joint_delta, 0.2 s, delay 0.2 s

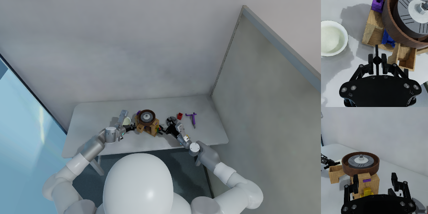R joints 47 55 -71 -95 59 -15 1, 564 -111 188, 76 65 -1, 65 -75 10, 63. L joints -57 42 61 -93 -98 39 32, 589 117 128, 66 -36 -66, -30 -93 21, 14. Camera -57 -51 1142, 63 -3 -78, -3 -100 1

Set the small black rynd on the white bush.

R609435484612349430699507 L541543441466506394260486
